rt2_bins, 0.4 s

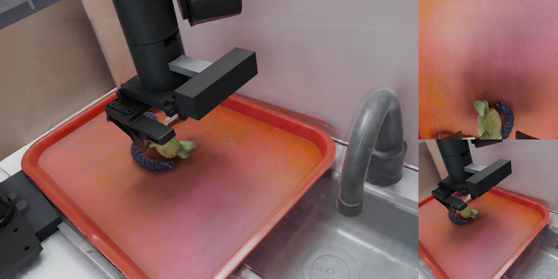R 235 -91 55, -2 0 -100, -100 -10 2, 74. Camera 58 -475 356, 42 65 -63, 73 -66 -20

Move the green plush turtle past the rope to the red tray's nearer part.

0 128 128 122 128 128 128 1
